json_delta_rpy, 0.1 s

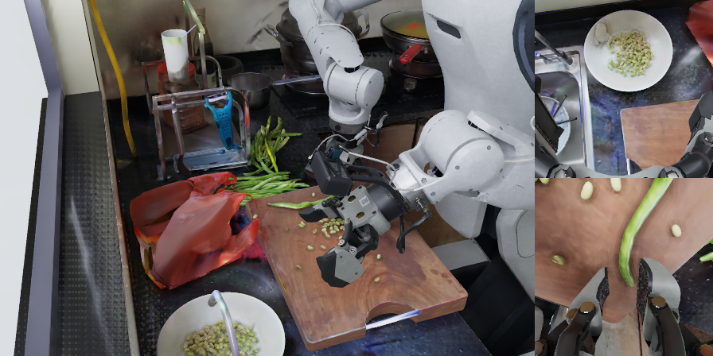R 248 -87 53, 5 3 -100, 55 -83 0, 26. L 458 251 218, 81 -10 -57, -13 -99 -1, 121. Camera 682 762 715, -25 -79 -56, -95 30 0

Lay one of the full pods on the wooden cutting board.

{"right": {"position": {"x": -2.4, "y": -5.7, "z": 19.7}, "grip": 0.22}}
